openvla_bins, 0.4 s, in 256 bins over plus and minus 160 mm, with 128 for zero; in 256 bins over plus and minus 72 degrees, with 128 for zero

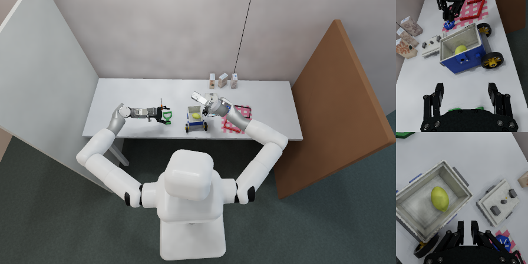R 45 -144 1333, -26 -10 96, 55 -83 6, 12. L -184 -104 1298, 88 2 48, -1 100 -2, 70. Camera 1245, 1 -46 -89

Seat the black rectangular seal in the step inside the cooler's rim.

162 122 133 132 131 156 39 128 128 128 128 128 128 248
